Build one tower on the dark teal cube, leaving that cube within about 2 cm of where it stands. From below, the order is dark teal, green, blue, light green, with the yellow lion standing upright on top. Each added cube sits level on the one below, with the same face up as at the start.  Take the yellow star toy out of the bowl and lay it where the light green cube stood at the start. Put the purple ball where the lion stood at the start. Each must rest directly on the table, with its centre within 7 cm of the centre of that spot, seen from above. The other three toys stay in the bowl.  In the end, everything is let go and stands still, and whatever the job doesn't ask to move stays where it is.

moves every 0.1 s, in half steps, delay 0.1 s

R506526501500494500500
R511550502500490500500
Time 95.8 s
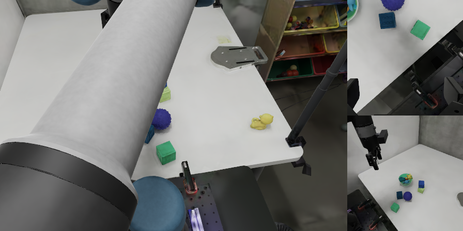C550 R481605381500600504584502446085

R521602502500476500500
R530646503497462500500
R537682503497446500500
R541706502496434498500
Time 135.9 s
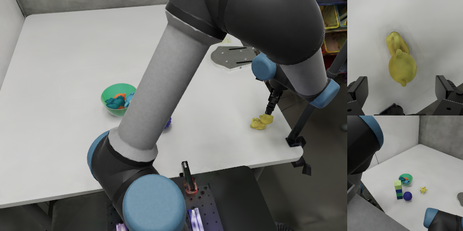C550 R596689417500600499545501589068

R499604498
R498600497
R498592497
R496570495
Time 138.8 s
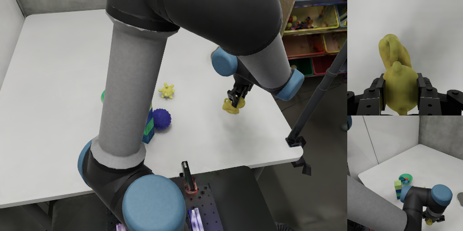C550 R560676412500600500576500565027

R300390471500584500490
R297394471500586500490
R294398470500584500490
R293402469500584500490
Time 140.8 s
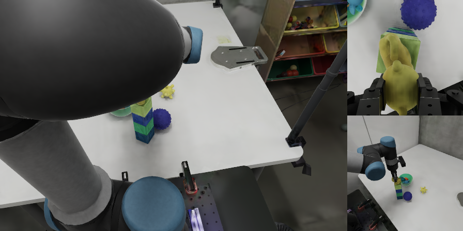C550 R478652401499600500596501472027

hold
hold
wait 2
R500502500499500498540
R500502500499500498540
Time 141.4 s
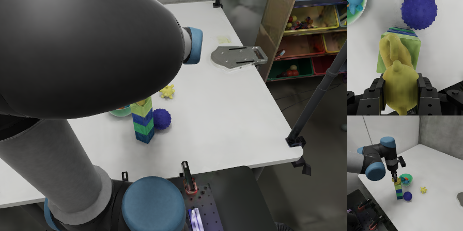C550 R478653401499600500596501472027

R500504500499500498540
R500504500500500500540
R500502500502500499540
R500500500502500499535
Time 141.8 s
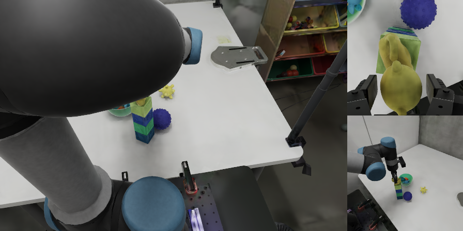C550 R478653401499600500596500472057

R500500500502500499521
R500500500500500500518
R500498500500500500510
hold
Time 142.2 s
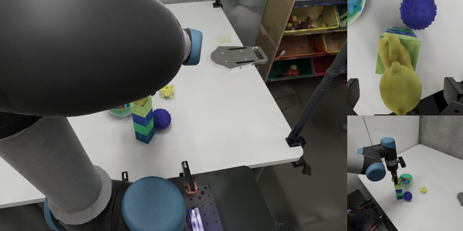C550 R478654401500600500596500471085

hold
R498474501
R498450501
R501448522
R504454542
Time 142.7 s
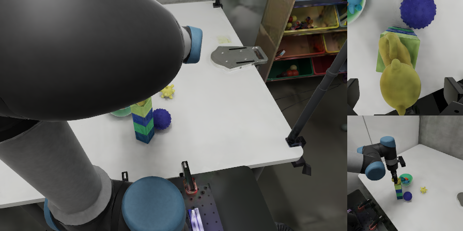C550 R478651401500600500596500471085

R517506574494510505500
R531556599489518508500
R550606608482530516500
R566642606477538519500
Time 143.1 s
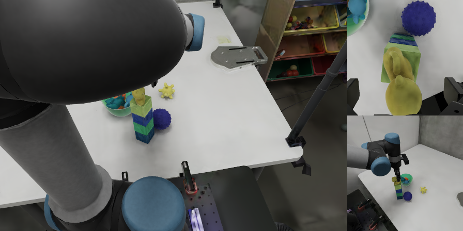C550 R479651408498600498595501469085

R579666591474542522500
R587680575472546523500
R585678551475542521500
R579672533479536518500
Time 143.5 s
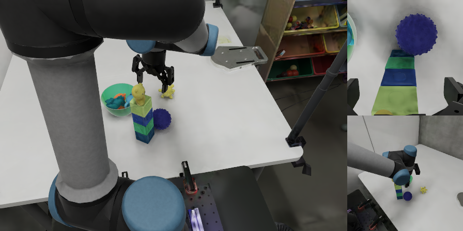C550 R488669419489599488588505453085

R557642517482528513500
R539614506487520510500
R522576503492512506500
R513546500495508504500
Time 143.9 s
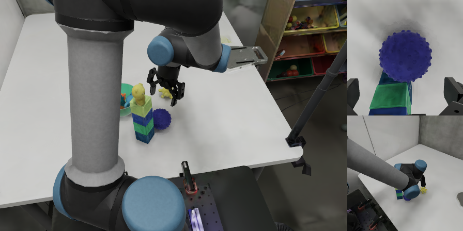C550 R495686422481597482581506442085

R507524502
R504512502
R502506503
R502504503
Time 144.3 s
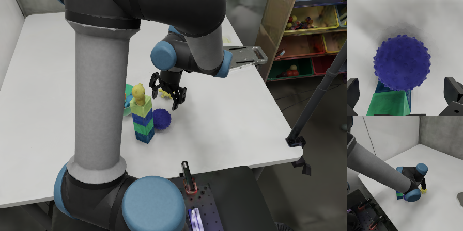C550 R496690422479596481580506440085

R502502503
hold
hold
hold
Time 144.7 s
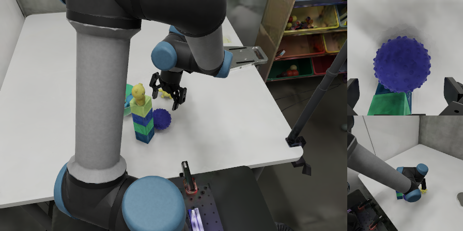C550 R496691422479596481580506440085

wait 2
R494524495
R488548491502498499500
R481578484
R476600478
R476598478
R479588478
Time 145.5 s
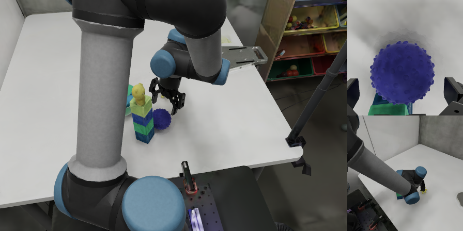C550 R495698421480596482580506440085

R481566481
R485548486
R489530488
R491518492
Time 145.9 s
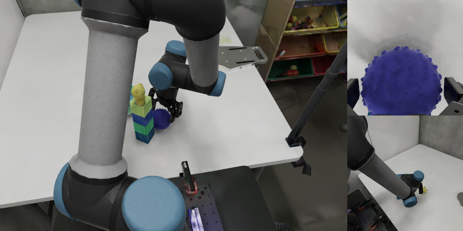C550 R493707420480596483580506440085

R494508492498498501493
R495502494498498501493
R496500495498498501486
R496496495498498501487
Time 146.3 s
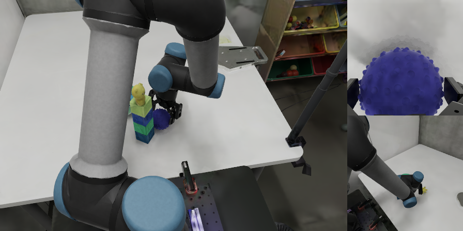C550 R493708419480596482580506440082

R498496497498500501460
R498496497500500500460
R499496498500500500460
R499496498500500500460
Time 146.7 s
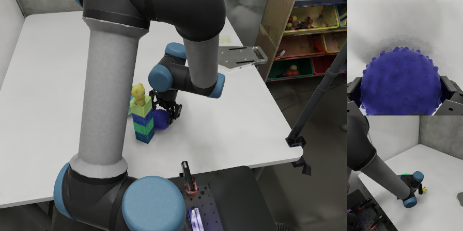C550 R493708419479596482580506441073

R499498498500500500460
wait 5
R506478501
R512460503
R556444511500490500490
R598434522500480500490
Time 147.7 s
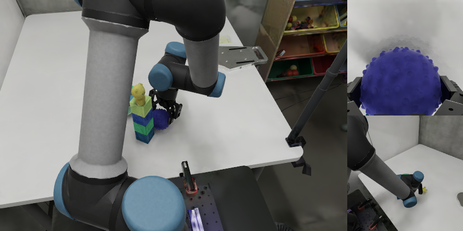C550 R493707419479596482580506441073

R646438529500466500490
R678444533500454500490
R700454529502444499490
R712462525502436499490
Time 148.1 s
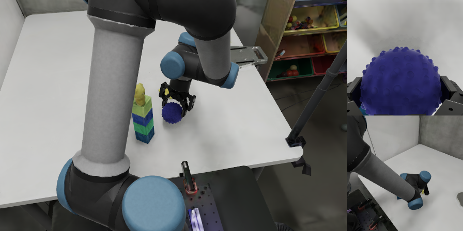C550 R508700422481596479587506451073

R719472517500428500490
R722480510500422500490
R723488502500420500490
R724494496500418500490
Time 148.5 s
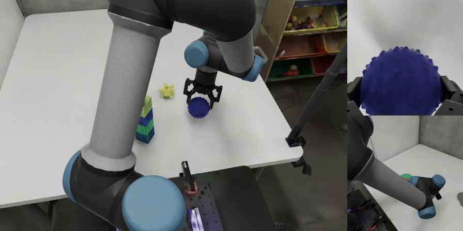C550 R533697425488596475597506477073

R723500489500420500490
R723506485499422498490
R721514476499428498490
R719522470499432498490
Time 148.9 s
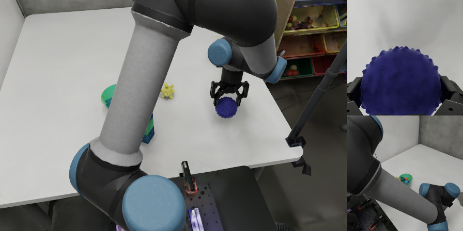C550 R560697424497596473599506511073

R699536467499446498490
R680546464500456500490
R630552471500472500490
R586554479500482500490
